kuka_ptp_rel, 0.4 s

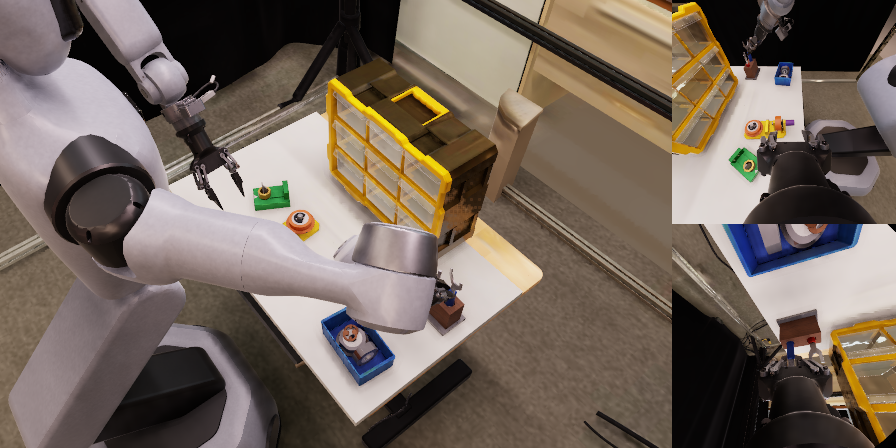R joints -141 -36 60 108 -56 -26 -44, 516 -369 114, 68 -19 -71, 27 96 0, 18. L joints 123 36 -42 -125 -57 -4 6, 274 101 151, 6 -64 -77, -100 -9 0, 59. Camera -55 -728 1128, 38 50 -78, 79 -61 0

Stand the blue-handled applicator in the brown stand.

R: PTP_REL {A1 -4.10, A2 0.35, A3 3.03, A4 -1.70, A5 -1.63, A6 0.03, A7 -0.22}
R: GRIP(0.0)
L: GRIP(60.0)
